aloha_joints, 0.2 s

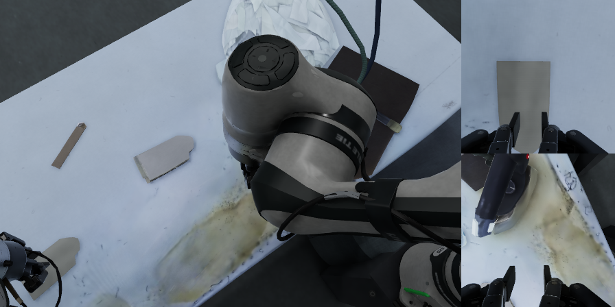R joints 36 -5 -8 -141 -1 136 146, 411 -83 183, 0 -1 -100, -89 46 0, 38. L joints 33 21 -22 -133 18 155 -102, 521 395 46, 5 1 -100, 99 15 5, 30. Camera 270 55 813, 27 -18 -95, -57 -82 0
[0.583, 0.371, -0.379, -2.329, 0.312, 2.708, -1.780, 0.34, 0.634, -0.092, -0.138, -2.464, -0.024, 2.371, 2.552, 0.43]

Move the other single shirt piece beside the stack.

[0.571, 0.390, -0.370, -2.305, 0.318, 2.710, -1.785, 0.34, 0.580, -0.298, -0.147, -2.639, -0.089, 2.361, 2.633, 0.42]
